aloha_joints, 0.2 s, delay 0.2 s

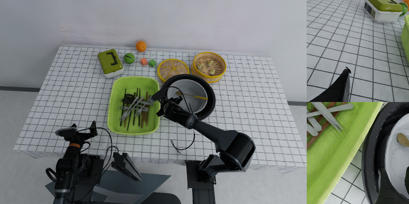R joints 48 84 -56 -34 47 29, 295 -115 139, 57 -5 -82, 50 -77 39, 23. L joints 3 1 2 0 23 -14, 172 308 117, 93 5 -37, 13 -97 19, 100. Camera -107 -42 908, 47 1 -88, 4 -100 1
[0.056, 0.010, 0.036, 0.006, 0.393, -0.237, 1.00, 0.831, 1.460, -0.984, -0.589, 0.815, 0.504, 0.23]

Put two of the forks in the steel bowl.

[0.056, 0.010, 0.036, 0.006, 0.393, -0.237, 1.00, 0.934, 1.763, -1.568, -0.315, 1.111, 0.849, 0.78]
